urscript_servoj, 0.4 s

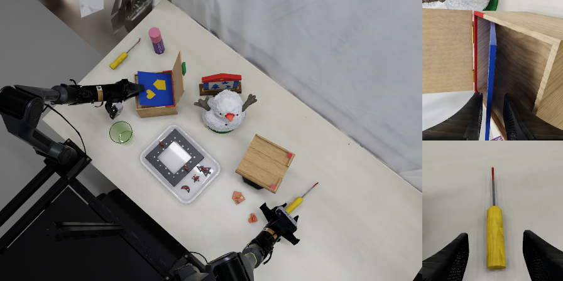R joints -24 109 -31 -23 -40 8, 383 -414 63, 81 -9 -58, -11 -99 -1, 50. L joints 18 97 -24 63 -50 69, 348 263 123, 77 -45 -44, -34 29 -89, 20. Camera 170 -243 1273, 18 16 -97, 67 -74 0
servoj([-0.4181, 1.9070, -0.5400, -0.3986, -0.6955, 0.1367]) # right
rq_move(128) # right
servoj([0.3161, 1.7006, -0.4234, 1.1071, -0.8780, 1.2124]) # left
rq_move(204) # left

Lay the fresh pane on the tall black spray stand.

servoj([0.3197, 1.6932, -0.4386, 1.1246, -0.8743, 1.2063]) # left
rq_move(255) # left
